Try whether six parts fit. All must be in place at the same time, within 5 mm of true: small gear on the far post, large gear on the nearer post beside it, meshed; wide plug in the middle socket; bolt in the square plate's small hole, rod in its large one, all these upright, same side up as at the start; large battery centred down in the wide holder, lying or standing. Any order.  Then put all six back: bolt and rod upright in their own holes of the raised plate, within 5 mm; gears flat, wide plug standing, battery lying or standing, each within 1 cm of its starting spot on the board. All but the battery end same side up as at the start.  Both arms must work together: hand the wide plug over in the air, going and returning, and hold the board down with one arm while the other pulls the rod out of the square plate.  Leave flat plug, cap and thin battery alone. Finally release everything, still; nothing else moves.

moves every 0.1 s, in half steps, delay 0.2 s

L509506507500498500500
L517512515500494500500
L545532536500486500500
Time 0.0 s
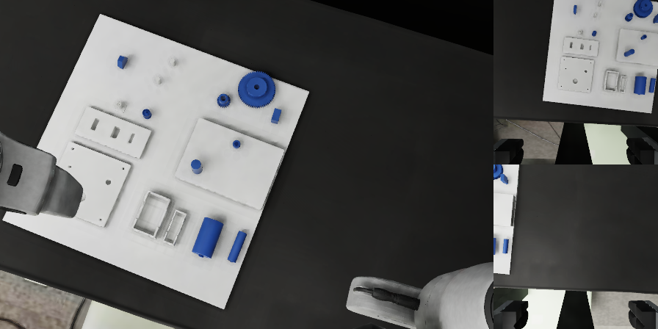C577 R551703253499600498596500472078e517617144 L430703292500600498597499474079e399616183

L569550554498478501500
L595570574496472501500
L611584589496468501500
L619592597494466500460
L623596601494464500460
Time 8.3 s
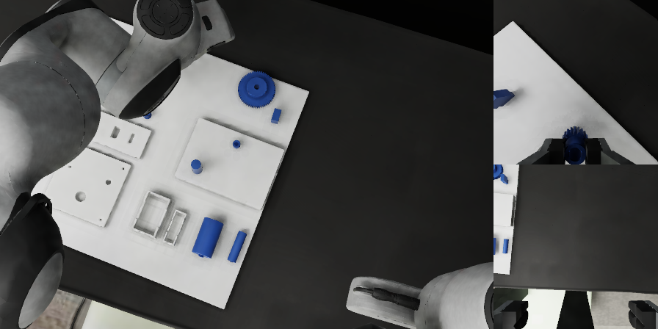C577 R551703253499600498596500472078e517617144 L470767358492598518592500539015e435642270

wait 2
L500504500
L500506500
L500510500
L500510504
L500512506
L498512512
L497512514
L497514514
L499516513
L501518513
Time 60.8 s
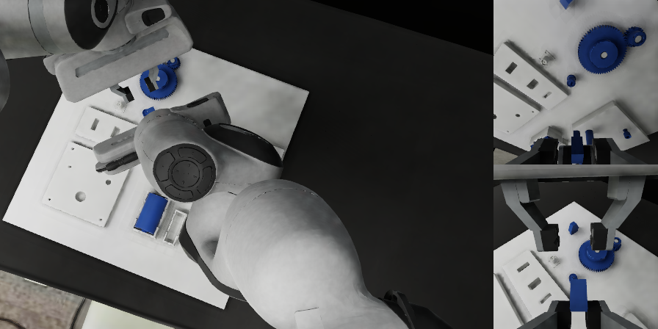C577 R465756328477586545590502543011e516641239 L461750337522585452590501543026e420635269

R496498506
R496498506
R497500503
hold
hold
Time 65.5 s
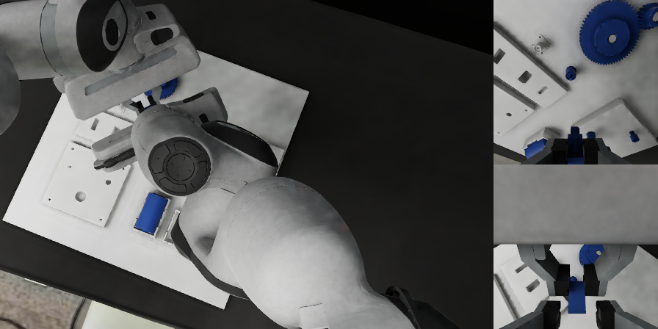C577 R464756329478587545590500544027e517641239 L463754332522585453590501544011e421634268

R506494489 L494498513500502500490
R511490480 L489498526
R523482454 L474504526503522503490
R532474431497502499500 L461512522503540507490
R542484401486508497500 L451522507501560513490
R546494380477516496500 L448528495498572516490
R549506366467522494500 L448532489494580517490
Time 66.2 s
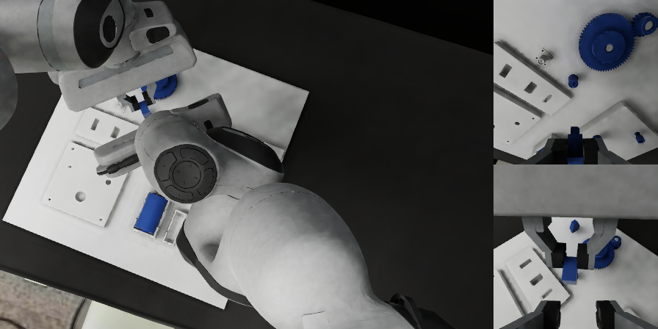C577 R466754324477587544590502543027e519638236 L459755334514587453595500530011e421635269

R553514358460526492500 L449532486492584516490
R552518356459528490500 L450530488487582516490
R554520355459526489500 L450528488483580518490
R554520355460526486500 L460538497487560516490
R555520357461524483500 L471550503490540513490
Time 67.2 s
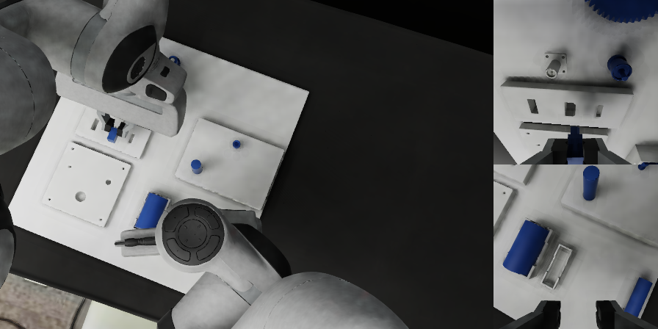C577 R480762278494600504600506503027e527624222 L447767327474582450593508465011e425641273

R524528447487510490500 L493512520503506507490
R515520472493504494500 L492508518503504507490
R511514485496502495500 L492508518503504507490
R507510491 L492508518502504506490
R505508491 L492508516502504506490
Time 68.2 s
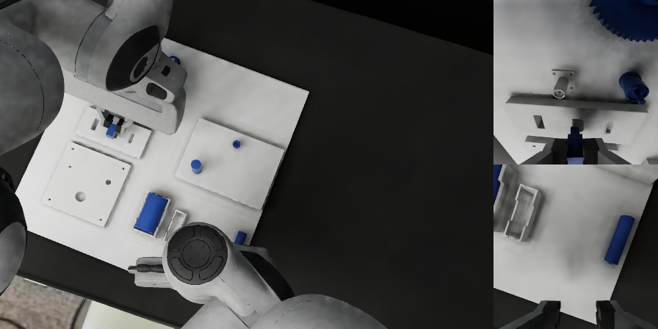C577 R484766268499600495600501496027e526623220 L447769330470582452592511462011e427643275

L497494497
L497494497
L499496496
hold
hold
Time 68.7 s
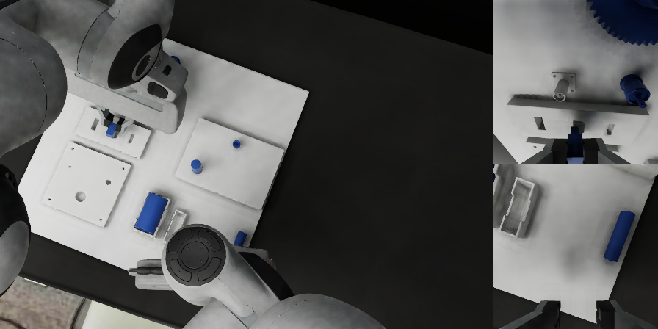C577 R485767268500600495600500497027e526623220 L446769330470582451592511462011e427644275

hold
L501500497
L501502497
L501504497
L499506498
L500508500
L500510500
L500510500
L500508500
L502508499
L504508500
L505508502
L508506503
L511506506
L514504507
L513506506
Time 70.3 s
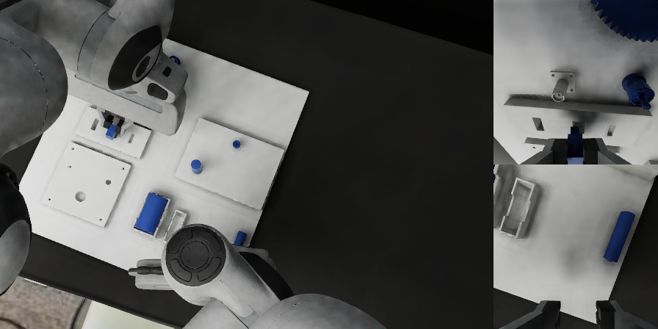C577 R485767268500600495600500497027e526623220 L446770329470581450592511462011e427644275

L513508506
L508508503
L505510502
L503510501
L503512501
L503512501
L503512501
L503512501
L503512501
L503512501
L503512501
L503512501
L503512501
L503512501
L503512501
L503512501
L503512501
L503512501
L503502501
L502492499
L500482500
L500472500
L497478499
L494484496
L494488496
L494492496
L494492496
L494492496
L494492496
L494492496
L494492496
L494492496
L494492496
L494492496
L494492496
L499492496
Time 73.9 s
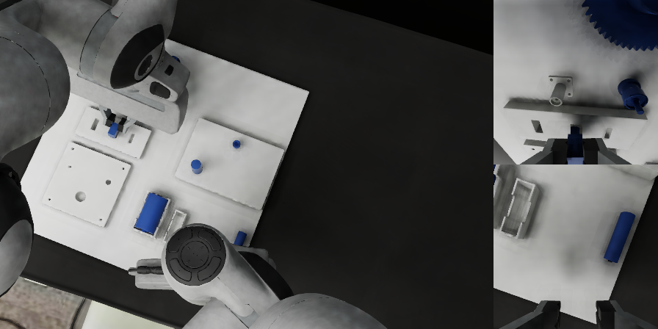C577 R485767268500600495600500497027e526623220 L446770330470582451592511462011e427644275

L504494499
L508496499
L508500499
L508502499
L506502500
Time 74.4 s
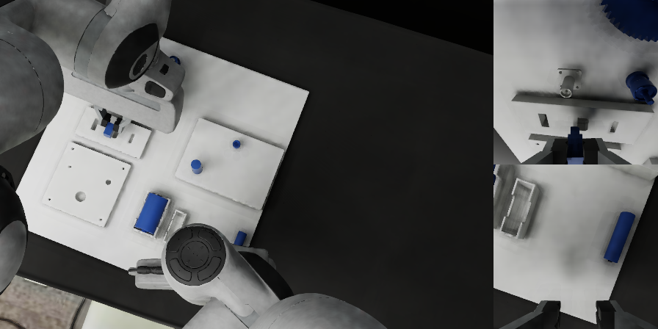C577 R485767268500600495600500497027e526623220 L446768330470582451592512463011e427643275

L504502500
hold
hold
hold
hold
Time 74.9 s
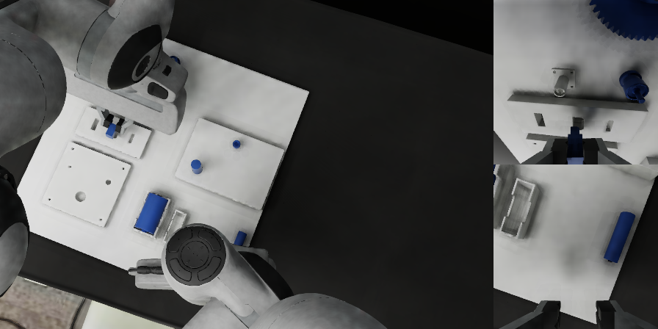C577 R485767268500600495600500497027e526623220 L446768329470582451592511462011e427643275

L499504503
L498506501
L498508501
L498510501
L498512501
L498514501
L498512501
L498512501
L499510503
L501510504
L504510505
L507508506
L507504508
L510504509
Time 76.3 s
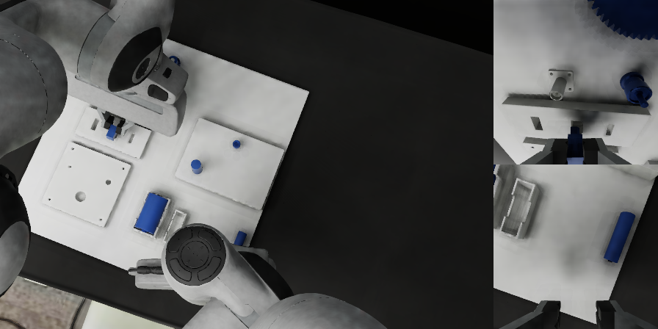C577 R485767268500600495600500497027e526623220 L446770329470582451592511462011e427644275

L513506510
L513506510
L510508509
L508510510
L507512508
L505512507
L505512507
L505512507
L505512507
L505512507
L505512507
L505512507
L505512507
L505512507
L505512507
L504512505
L504512505
L504512505
L504512505
L504512505
L503502503
L503492503
L503482501
L502472499
L497478499
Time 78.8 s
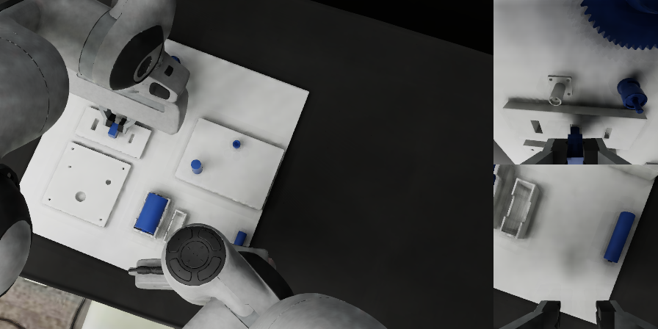C577 R485767268500600495600500497027e526623220 L447770330470582451592511462011e427644275

L494484496
L493490494
L493492494
L493492494
L493492494
L493492494
L494492496
L494492496
L494492496
L494492496
L494492496
L494492496
L494492496
L494492496
L494492496
L497492497
L501492497
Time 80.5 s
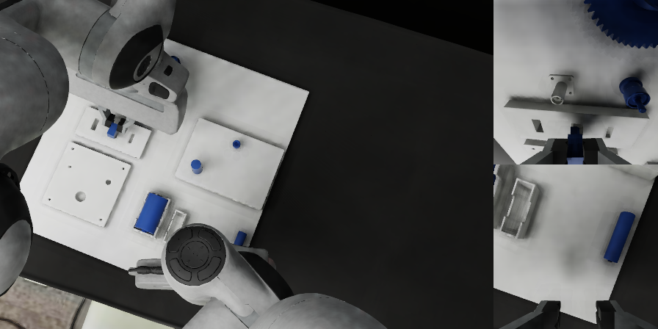C577 R485767268500600495600500497027e526623220 L446770330470581451592512462011e427644275

L505494496
L506496498
L506498498
L506500498
L506502498
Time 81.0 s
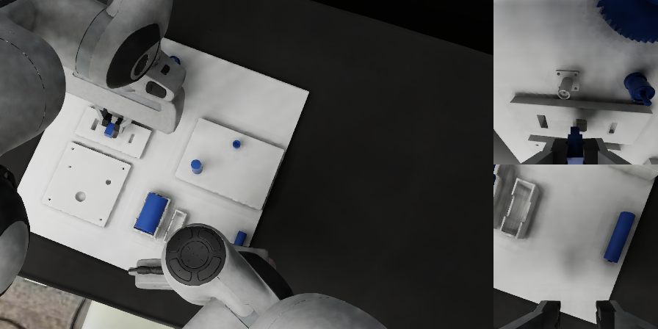C577 R485767268500600495600500497027e526623220 L446768330470582451592511462011e427644275

L506502498
L504502500
hold
hold
hold
hold
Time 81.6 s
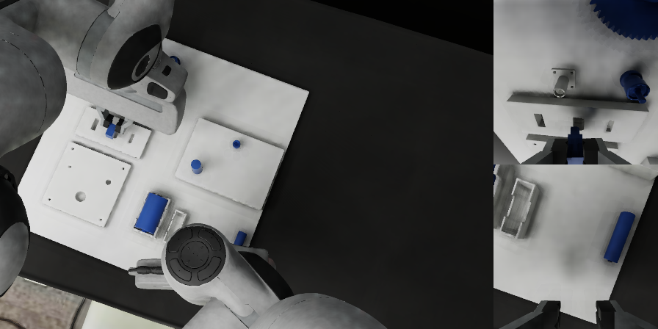C577 R485767268500600495600500497027e526623220 L446769329470582451592511462011e427644275

L501502502
L501504502
L501506502
L501510504
L503510503
L503512503
L503512503
L501512504
L503512503
L506512504
L509512505
L509510507
L510508509
L511508511
L506508510
L506510510
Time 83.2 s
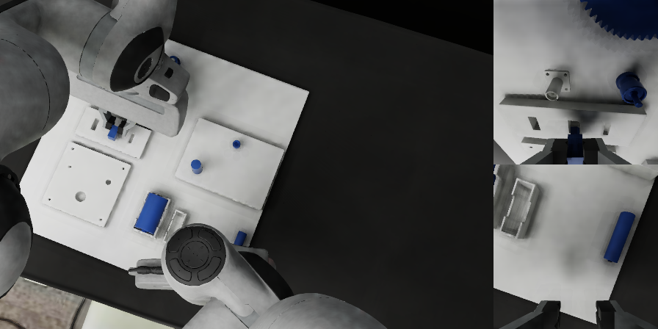C577 R485767268500600495600500497027e526623220 L447770329470581451592511462011e428644275

L504512509
L501514508
L501514508
L501514508
L501514508
L503512507
L503512507
L503512507
L502512506
L502512506
L501512504
L501512504
L501512504
L501512504
L501512504
L501512504
L501512504
L501502504
L501492504
L499482503
L499472503
L496478500
L492484497
L491490495
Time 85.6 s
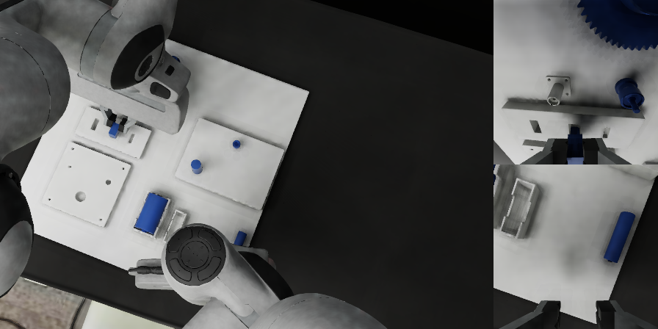C577 R485767268500600495600500497027e526623220 L447769330470582451592511462011e428644275

L491494495
L491494495
L492492497
L492492497
L492492497
L492492497
L492492497
L492492497
L492492497
L492492497
L494492496
L494492496
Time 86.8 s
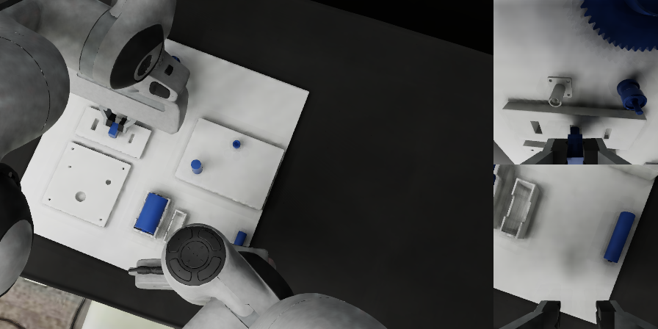C577 R485767268500600495600500497027e526623220 L447770330470582451592511462011e428644275

L494492496
L497492497
L501494497
L503494497
L504496499
L504498499
L504500499
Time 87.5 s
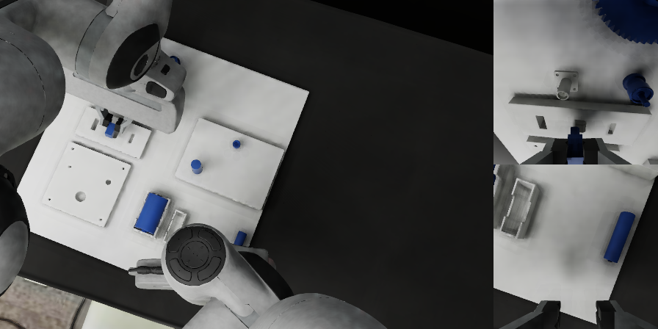C577 R485767268500600495600500497027e526623220 L446769330470582451592511463011e427644275

L504502499
hold
hold
hold
hold
hold
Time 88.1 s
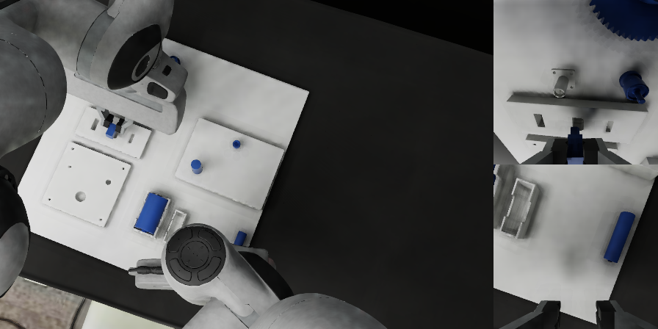C577 R485767268500600495600500497027e526623220 L446769329470582451592511462011e427643275

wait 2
L499504503
L499506503
L499510503
L499510503
L499512503
L499512503
L499510503
L501510504
L502510506
L505508507
L508508510
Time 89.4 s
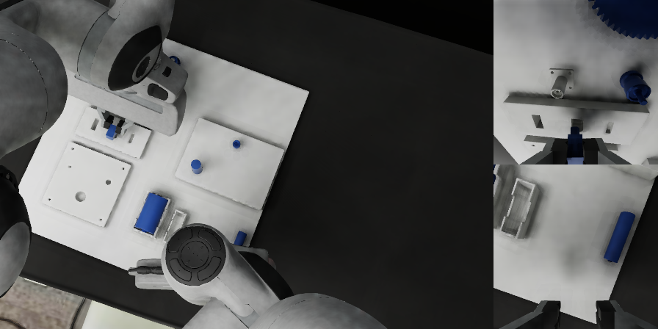C577 R485767268500600495600500497027e526623220 L446769329470581450592511462011e427644275

L511506511
L513506512
L513506512
L512508513
L509508511
L506510510
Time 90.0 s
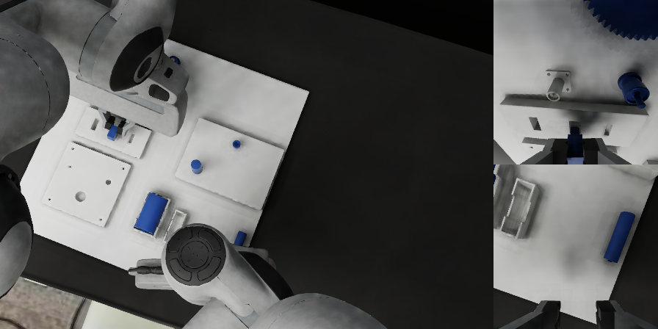C577 R485767268500600495600500497027e526623220 L447770329470581450592511462011e428644275

L506512509
L503512507
L503512507
L503512507
L503512507
L503512507
L503512507
L503512507
L503512507
L502512506
L502512506
L501512504
L501512504
L501512504
L501512504
L501512504
L501512504
L501512502
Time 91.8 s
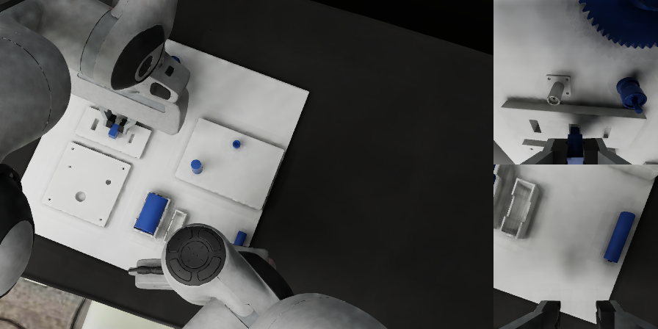C577 R485767268500600495600500497027e526623220 L447770330470582451592511462011e428644275

L500512500
L500510500
L500510500
L500500500
L500490500
L500480500
L499470498
L495478498
L491484495
L491488495
L491492495
L491492495
L491490495
L491490495
L491490495
L491490495
L491490495
L493490494
L493490494
L493490494
L493490494
L494490496
L494492496
L499494498
L504498500
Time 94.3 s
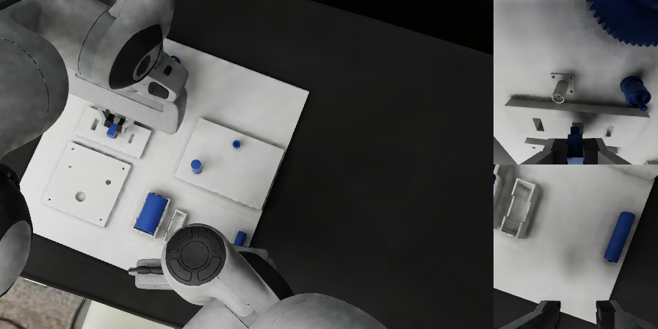C577 R485767268500600495600500497027e526623220 L446769329470582451592511463011e427644275

L507500501
L507502501
L507502501
L507502501
L505502502
L503502503
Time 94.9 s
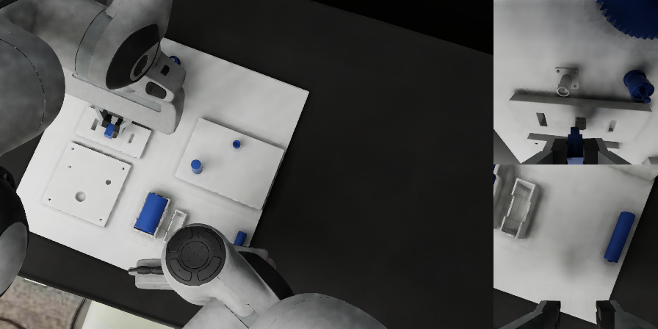C577 R485767268500600495600500497027e526623220 L446768329470582451592511463011e427643275

hold
L500502504
L500502504
L499504503
L499506503
L497508503
L496510501
L496512501
L496514501
L496512501
L496512501
L499510503
L501510504
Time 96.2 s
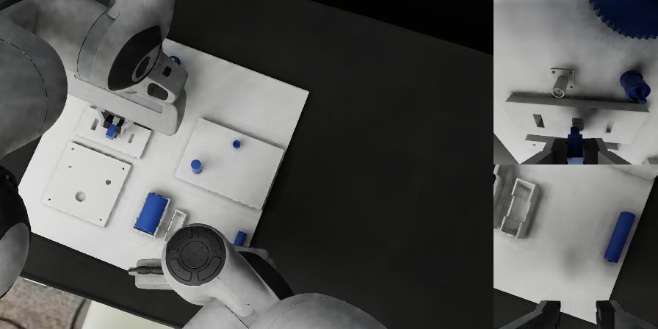C577 R485767268500600495600500497027e526623220 L446769329470582451592511462011e427643275

L504508505
L507506506
L509504507
L512504508
L512506508
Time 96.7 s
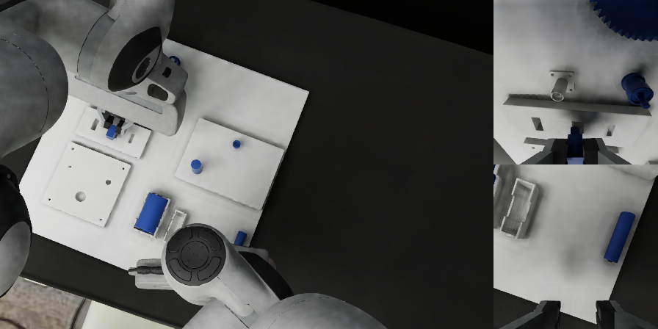C577 R485767268500600495600500497027e526623220 L446770329470582451592511462011e428644275

L513506506
L510508504
L507510501
L504510500
L503512501
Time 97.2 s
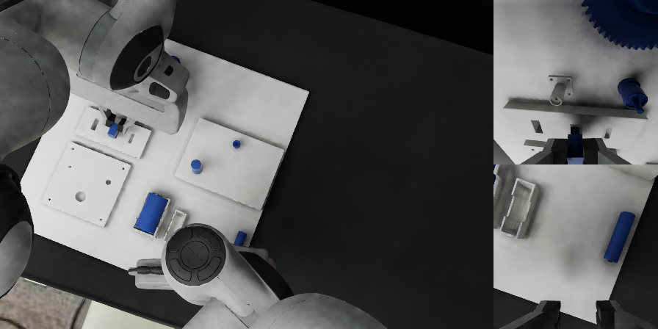C577 R485767268500600495600500497027e526623220 L447770330470582451592511462011e428644275

L504512500
L504512500
L503512501
L504512500
L503512501
L502512499
L502510499
L502510499
L501506497
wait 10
L499498498501498497490
L499498498502498495490
L499500498501498491490
L497500497501498487490
L497502497501500482490
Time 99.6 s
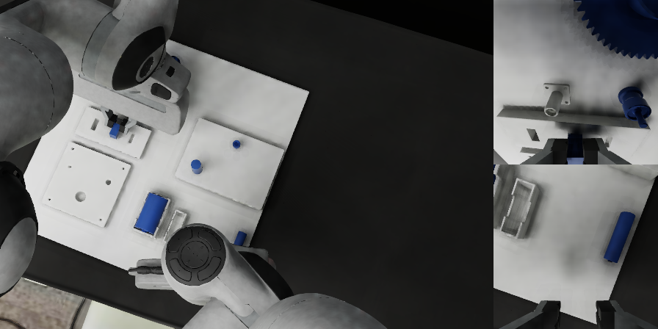C577 R485767268500600495600500497027e526623220 L447771330470582451592511462011e428646276

L495502498503500480490
L494502496503502481490
L494502496503502481490
L494502496503502486517
L494502496502504488517
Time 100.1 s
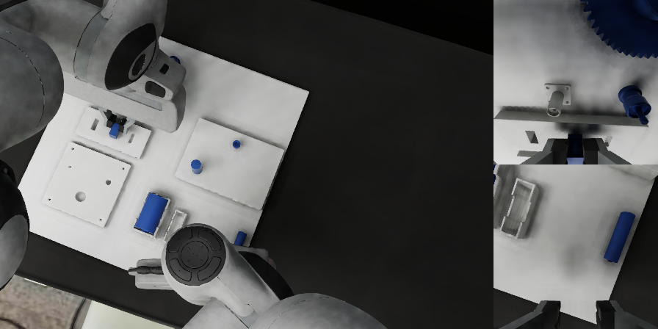C577 R485767268500600495600500497027e526623220 L447772330476584450593505464011e426645276

L494502496503504490516
L497498497501504493500
L497494499502502495500
L497492499
L499492498
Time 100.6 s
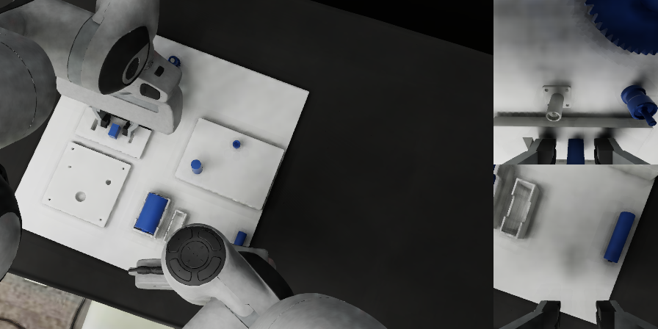C577 R485767268500600495600500497027e526623220 L447773330479585451593502463028e425644276

L500480500
L502468499
L504438499
L503410497
L541412473502500499508
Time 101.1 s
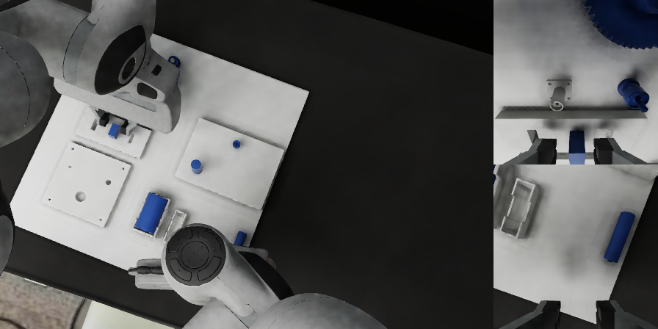C577 R485767268500600495600500497027e526623220 L447770330480586453593501463028e424642274

L581424450507500497508
L615448428511500496505
L636468415516498498500
L638482414519498499500
L633488418519496499500
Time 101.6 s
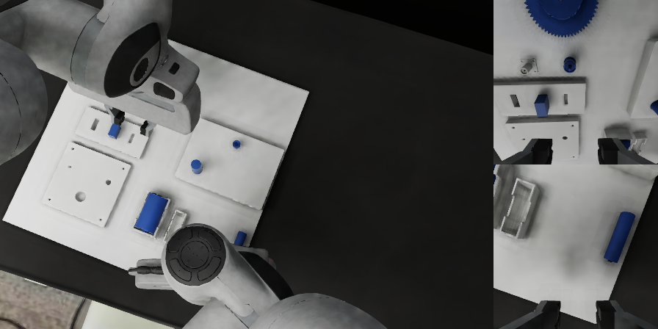C577 R485767268500600495600500497027e526623220 L462756323484589457592498461035e425633266

L593508441515496500500
L555528465510494503500
L521536487505494502500
L503536501503492503500
L500528506501494504500
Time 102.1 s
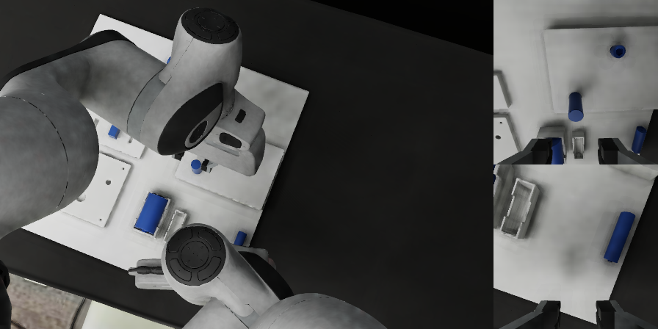C577 R485767268500600495600500497027e526623220 L480757311486593465592499460035e430630259

L501522508500494504500
L502516510500494504500
L502514510501494504500
L502512510501494504500
L504512509501494504500
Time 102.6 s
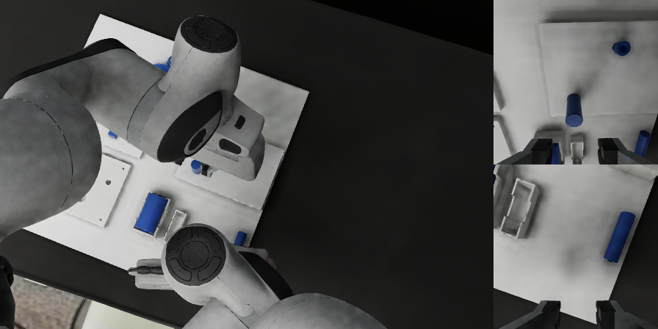C577 R485767268500600495600500497027e526623220 L479759311486593465592499460035e431630260

L504512509
L506510509
L507506508
L507502506
L506500504
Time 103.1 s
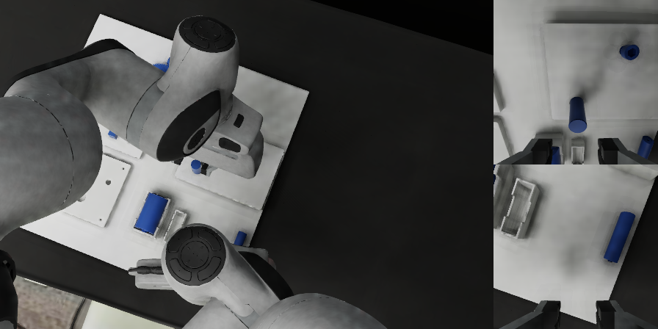C577 R485767268500600495600500497027e526623220 L479760311486593465593500463035e431631261

hold
hold
L496498500
L495498498
L495498498
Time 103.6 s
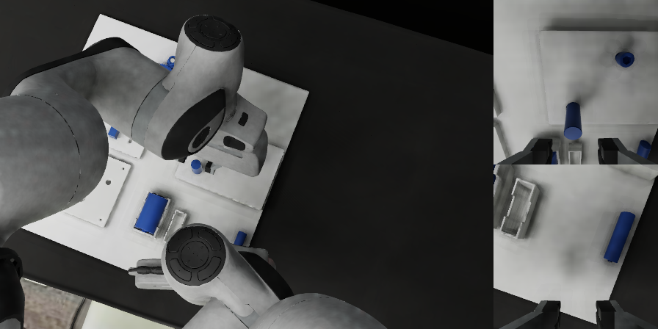C577 R485767268500600495600500497027e526623220 L480761312486593466593500463035e432632261

L497498497
L497498497
L497498497
L497498497
L497508497
L499520498
L499534498
L499546498
L501544502
L504538505
L507526508
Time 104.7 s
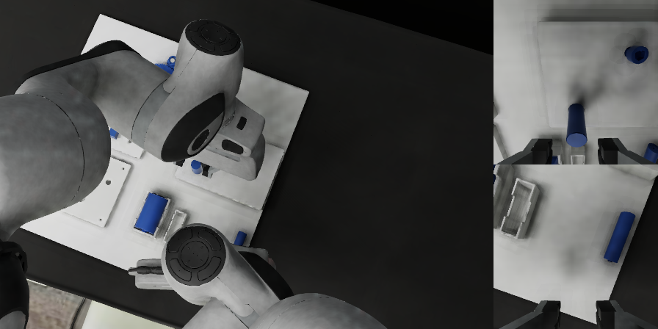C577 R485767268500600495600500497027e526623220 L479764311485592465593501462035e433633263

L508514510
L508508510
L508506510
L508506510
L507506508
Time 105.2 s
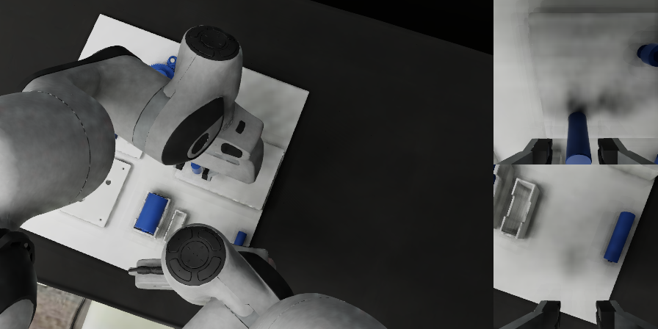C577 R485767268500600495600500497027e526623220 L479768311485592464593501462035e433635265

L507506506
L504504505
L501502504
L501502502
hold
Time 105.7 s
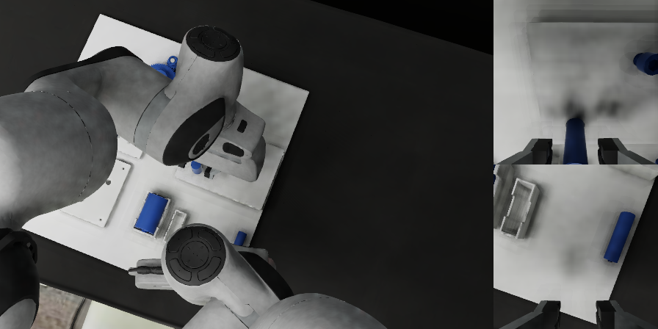C577 R485767268500600495600500497027e526623220 L480768312486593466593501463035e434635265

hold
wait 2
L500498500500500500472
L500498500500500500472
L500498500500500500487
L499498498500500500493
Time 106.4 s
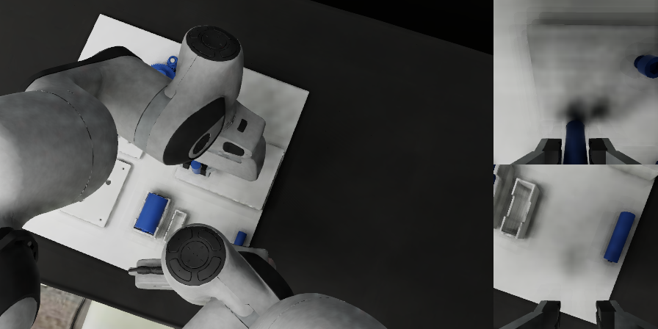C577 R485767268500600495600500497027e526623220 L480768312486593466593500463018e434636265

L499498498500502500493
L499498498500502500493
L499492498
L499484498
L499472498
L499462498
L488444496
L478430494497500499490
L435438483495500493490
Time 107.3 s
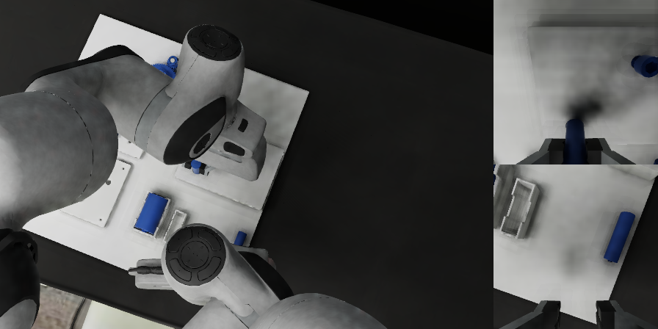C577 R485767268500600495600500497027e526623220 L480767312485593466593501462015e433635264

L390452473493500488490
L352468458489500483490
L333480449487500479490
L333484444490500476490
L339484442492500475490
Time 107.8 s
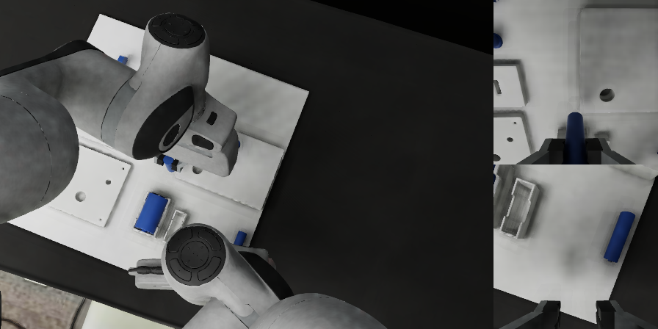C577 R485767268500600495600500497027e526623220 L467761312488592464593497462015e427629260

L352484443494500474490
L362482446495500476490
L402500455497502482490
L438516465498502486490
L476522473500502489490
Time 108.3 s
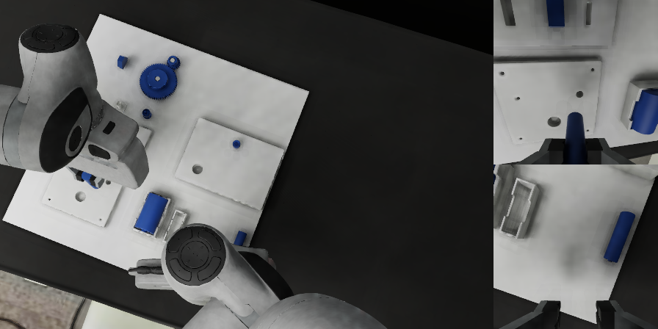C577 R485767268500600495600500497027e526623220 L437760305498591458592485464015e416623255

L496522480501502491490
L503520486501502491490
L504518488499502492490
L504514488500500494490
L504510488500500494490
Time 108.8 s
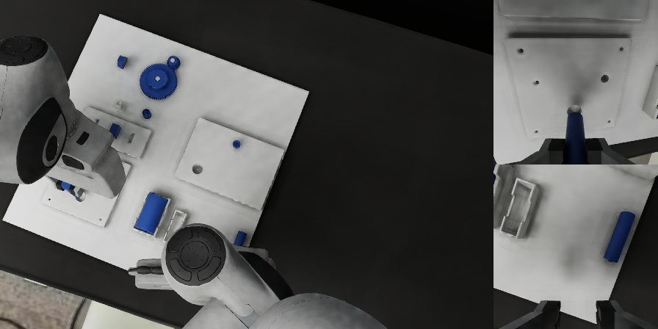C577 R485767268500600495600500497027e526623220 L432764303500591458591483463015e413622255

L504506490500500494490
L504504490500500494490
L503502490500500494490
L504502490500500494490
L503502490500500494490
